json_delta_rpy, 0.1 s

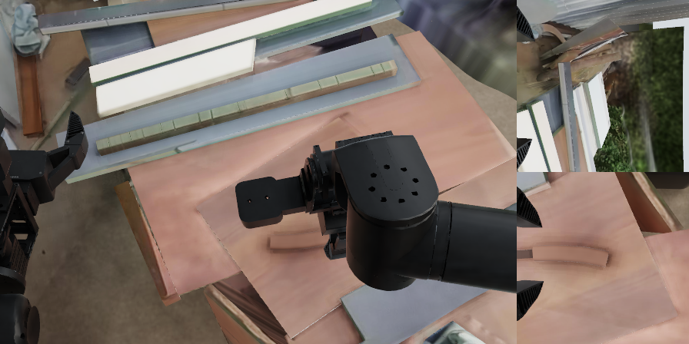R 379 -139 58, 1 1 -100, 100 7 1, 57. L 578 238 113, 95 -13 -28, -14 -99 -1, 94. Camera 138 -13 908, 36 -4 -93, -12 -99 0

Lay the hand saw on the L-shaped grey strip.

{"right": {"position": {"x": -0.4, "y": -1.2, "z": -9.6}, "rotation": {"roll": -0.1, "pitch": 0.2, "yaw": -0.2}, "grip": 0.55}}
